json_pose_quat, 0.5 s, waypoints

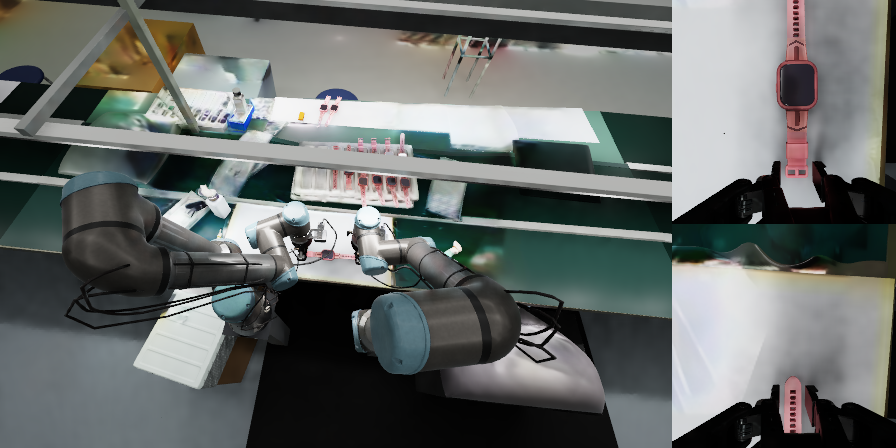R 259 -88 22, 1 1 -100, -100 -4 -1, 30. L 250 123 23, 1 0 -100, -100 -5 -1, 36. Camera -159 -21 1058, 47 3 -88, 10 -99 2
{"right": {"position": [0.259, -0.088, 0.022], "rotation": [0.004, -0.722, 0.692, 0.000], "gripper": 0.030}, "left": {"position": [0.250, 0.123, 0.023], "rotation": [0.001, -0.724, 0.690, -0.003], "gripper": 0.036}}

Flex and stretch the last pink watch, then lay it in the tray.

{"right": {"position": [0.259, -0.089, 0.017], "rotation": [0.003, -0.721, 0.693, 0.000]}, "left": {"position": [0.249, 0.123, 0.017], "rotation": [0.001, -0.724, 0.690, -0.002]}}
